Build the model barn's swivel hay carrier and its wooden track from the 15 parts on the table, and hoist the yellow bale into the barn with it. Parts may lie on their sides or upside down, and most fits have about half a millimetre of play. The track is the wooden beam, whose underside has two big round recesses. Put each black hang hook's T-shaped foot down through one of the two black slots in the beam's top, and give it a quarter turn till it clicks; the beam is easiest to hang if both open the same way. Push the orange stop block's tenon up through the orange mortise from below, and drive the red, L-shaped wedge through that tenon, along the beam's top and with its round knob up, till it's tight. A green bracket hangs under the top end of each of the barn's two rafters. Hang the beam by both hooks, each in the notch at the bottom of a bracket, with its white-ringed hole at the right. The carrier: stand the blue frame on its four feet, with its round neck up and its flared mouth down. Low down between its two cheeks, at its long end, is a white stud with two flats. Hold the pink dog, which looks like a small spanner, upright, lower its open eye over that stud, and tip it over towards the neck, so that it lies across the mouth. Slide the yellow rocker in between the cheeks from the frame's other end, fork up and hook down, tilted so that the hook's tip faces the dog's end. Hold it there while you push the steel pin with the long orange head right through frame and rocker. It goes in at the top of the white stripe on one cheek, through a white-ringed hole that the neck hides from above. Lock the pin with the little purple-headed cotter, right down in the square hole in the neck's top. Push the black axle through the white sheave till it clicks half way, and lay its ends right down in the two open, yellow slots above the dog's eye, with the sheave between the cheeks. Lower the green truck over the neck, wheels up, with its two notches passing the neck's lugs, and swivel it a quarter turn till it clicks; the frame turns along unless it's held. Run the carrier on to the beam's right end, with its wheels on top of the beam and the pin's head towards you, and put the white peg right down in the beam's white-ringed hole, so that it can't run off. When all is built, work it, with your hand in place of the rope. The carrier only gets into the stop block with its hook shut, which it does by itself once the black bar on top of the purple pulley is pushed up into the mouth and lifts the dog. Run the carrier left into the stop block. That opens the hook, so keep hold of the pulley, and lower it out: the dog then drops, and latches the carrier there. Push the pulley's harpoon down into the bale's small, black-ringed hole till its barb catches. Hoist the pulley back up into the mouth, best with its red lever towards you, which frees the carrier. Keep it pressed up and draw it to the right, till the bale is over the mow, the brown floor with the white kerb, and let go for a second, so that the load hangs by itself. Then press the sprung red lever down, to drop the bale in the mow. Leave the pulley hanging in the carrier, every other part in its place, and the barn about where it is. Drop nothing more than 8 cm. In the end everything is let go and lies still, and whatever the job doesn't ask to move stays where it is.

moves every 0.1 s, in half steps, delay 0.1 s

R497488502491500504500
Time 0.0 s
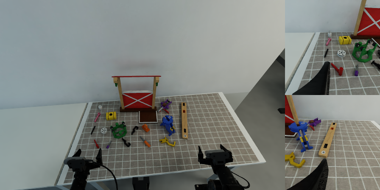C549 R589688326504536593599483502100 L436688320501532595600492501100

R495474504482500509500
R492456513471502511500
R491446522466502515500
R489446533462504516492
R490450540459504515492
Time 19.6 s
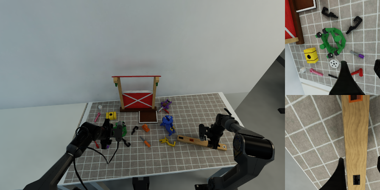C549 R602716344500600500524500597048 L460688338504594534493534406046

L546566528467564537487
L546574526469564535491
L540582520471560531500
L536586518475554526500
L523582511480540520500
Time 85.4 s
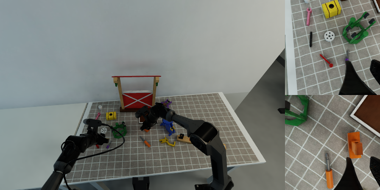C549 R509710365483597516574502567027 L447687336510587548598498482034

R498488507505496504500 L498494507
R498488507505496504500 L498494507
R498488507504496502500 L498496504
R500488507 L498498504
R500488507
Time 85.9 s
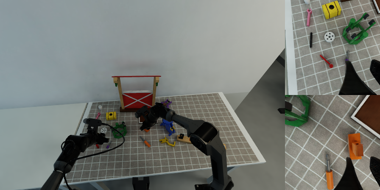C549 R508709365482597517574502567027 L447687337510587548598498483034

R502490506 L498498504
R502490506 L497498502
R502490506 L497498502
R502490506
R504492505
R504492505
R502492503
R504492505
R504492505
R502492503
R504492505
R504492505
R504492505
R502492503
R502492503
R502492503
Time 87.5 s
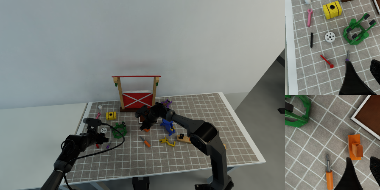C549 R508709365482597517573502568027 L446686337510587548599499483034

R502492503
R502492503
R502492503
R502492503
R502494503
R501494502
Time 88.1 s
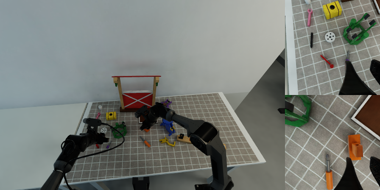C549 R508709365482597517573502569027 L446686337510587548599499483034

R501494502
R501494502
R501494502
R501496502
R501496502
R501496502
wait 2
R498514504
R496530508
R496540511
R498544507
R498542504
R498536504
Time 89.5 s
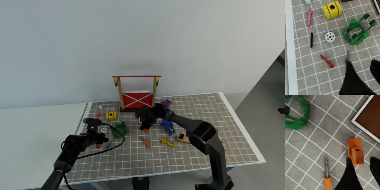C549 R507712367481596519573501569027 L446686337510587548599499483034

R498534504
R498532504
R498530504
R498530504
R498528504
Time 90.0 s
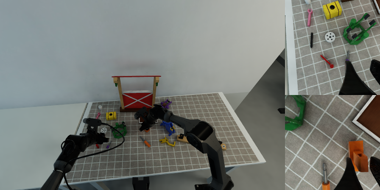C549 R507716368481596518573501569027 L446686337510587548599499483034

R498522501
R500516500
R500512500500502500474
R500512500499502498474
R500512500499502498488
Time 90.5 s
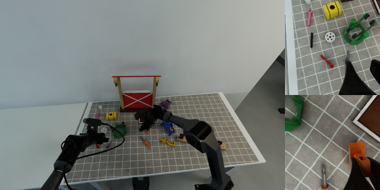C549 R506718368481596518573501569013 L446686337510587548599499483034

R502512499499502498490
R502512499499502498490
R502512499499502498490
R502512499
R502512499
R502512499
R503512500
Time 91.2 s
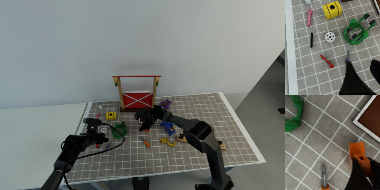C549 R506718368481596518573501568012 L446686337510587548599499483034

R503512500
R502512499
R502512499
R502512499
R502512499
R502512499
R502512499
R502510499
R502510499
R503510500
R503510500
R502510499
R502510499
R502510499
R502510499
R502510499
R502510499
R503510500
R503510500
R502480499
R502452499
R518424497
R530396497500496500490
